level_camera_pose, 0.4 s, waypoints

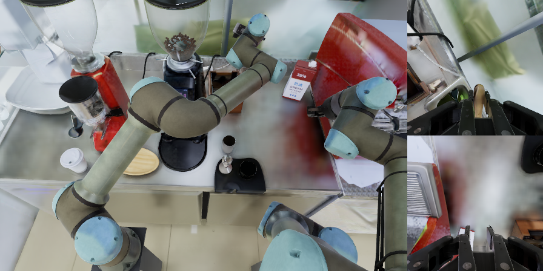R 421 655 535, 4 86 50, -100 5 0, 32. L 233 705 993, 9 74 67, 45 -63 63, 20. Camera 934, 2 83 55, 100 -2 0
R605664384504586550400505500032 L558676498509574567545437563020

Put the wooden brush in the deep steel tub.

L558686498509574566545438564000
